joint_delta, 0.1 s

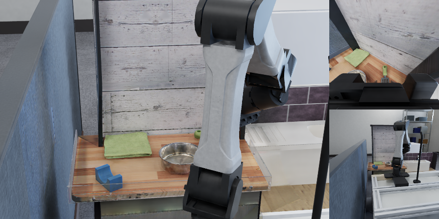R joints -34 97 48 -8 -54 -51, 352 -93 59, 71 50 -49, 57 -82 -2, 41. Camera -683 144 582, 91 -9 -41, -10 -99 0

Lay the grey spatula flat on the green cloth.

R556544495611542574501
